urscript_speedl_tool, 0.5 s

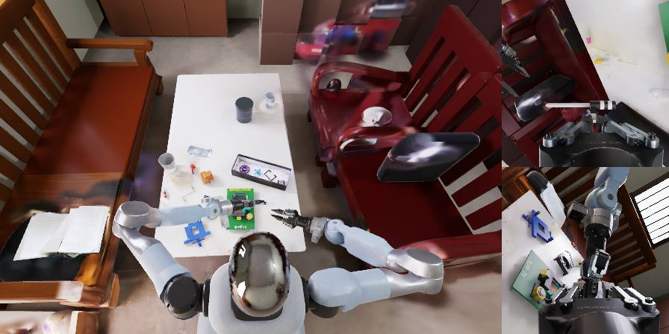R 129 1174 482, -90 22 39, 1 -86 51, 27. L 82 1232 570, 86 38 35, -50 77 39, 8. Camera 1383, 2 85 53, 100 -2 0

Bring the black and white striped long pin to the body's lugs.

speedl(in_tool([0.027, -0.015, 0.017, -0.21, 0.20, 0.64]), a=5) # right
rq_move(189) # right
speedl(in_tool([0.023, -0.042, -0.091, 0.43, -0.10, -0.54]), a=5) # left
rq_move(255) # left
